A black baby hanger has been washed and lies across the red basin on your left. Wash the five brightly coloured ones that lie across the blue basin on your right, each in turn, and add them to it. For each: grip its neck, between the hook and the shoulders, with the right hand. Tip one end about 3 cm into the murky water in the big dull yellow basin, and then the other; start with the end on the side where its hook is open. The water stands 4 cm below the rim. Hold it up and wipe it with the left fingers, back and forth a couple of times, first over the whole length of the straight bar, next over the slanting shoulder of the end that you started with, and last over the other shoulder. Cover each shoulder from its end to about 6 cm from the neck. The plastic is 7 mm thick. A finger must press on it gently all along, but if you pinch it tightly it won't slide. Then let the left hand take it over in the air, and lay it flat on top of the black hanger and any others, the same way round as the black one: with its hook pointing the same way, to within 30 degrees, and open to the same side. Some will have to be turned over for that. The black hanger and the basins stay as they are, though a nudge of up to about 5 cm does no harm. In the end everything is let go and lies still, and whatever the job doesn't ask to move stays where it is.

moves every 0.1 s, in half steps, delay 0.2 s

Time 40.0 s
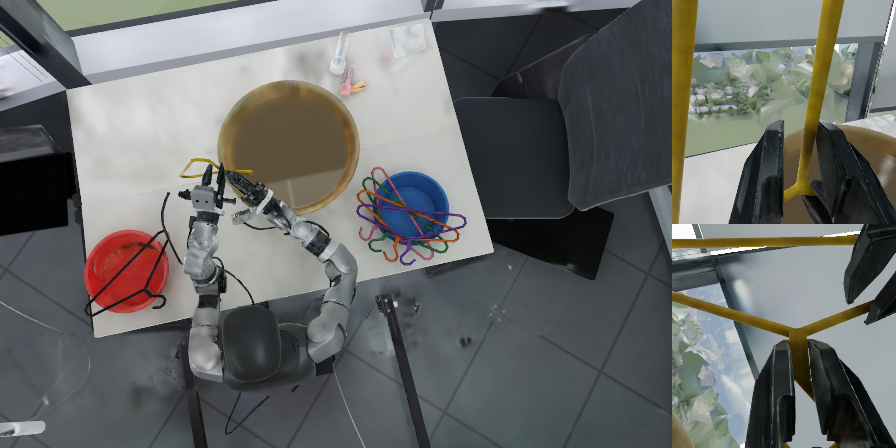C578 R433787343427457554541410484010e502814290 L429767343509497600600503491018e419805279

R499518504495500495490 L494402485506496501500
R499518504495500497490 L494472499500496502500
R499516504495502497490 L493534509496494503500
R501514504 L493546509498494502500
L502556510495496505500
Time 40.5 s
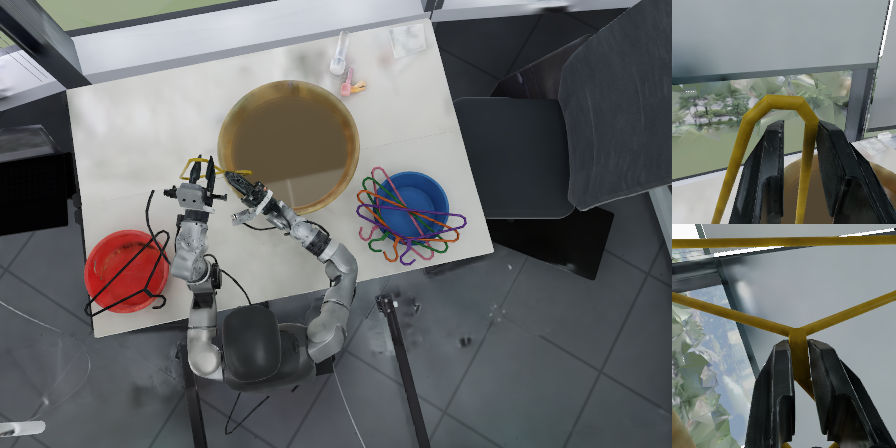C578 R433789343426460554539409485010e502813290 L428749340508491599600502492018e420791280

R499490496 L502568514493496505500
R499490496 L503584516491496506500
R499490496 L502560512493496505500
R497492496 L502556510495496505500
R499492496 L501576516491496506500
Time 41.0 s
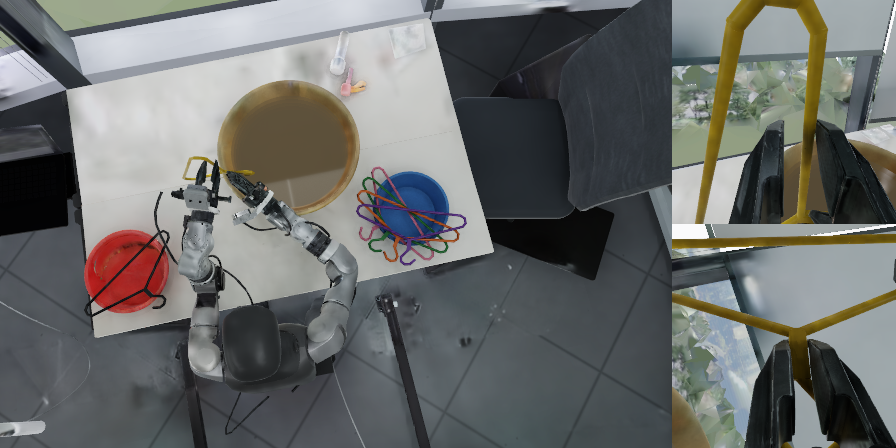C578 R433791344426462556537408487010e502814290 L428762342508493599600502492018e419802279

R500494498 L500566514493496505500e486542488
L512520500505498505500e491522493
L527490492513502504500
L523476490522504501500
R501508504 L521468491530510499500
